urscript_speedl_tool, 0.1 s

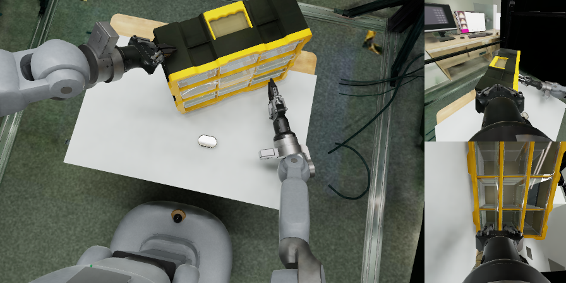R 196 911 361, -20 1 98, 0 -100 1, 29. L -91 694 366, 61 63 48, 62 0 -79, 5. Camera 1014, 1 98 18, 100 -1 0

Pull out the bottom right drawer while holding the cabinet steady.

speedl(in_tool([0.004, -0.026, 0.024, 0.00, 0.00, 0.00]), a=5) # right
rq_move(184) # right
speedl(in_tool([-0.004, 0.000, 0.004, 0.00, 0.00, 0.00]), a=5) # left
rq_move(244) # left
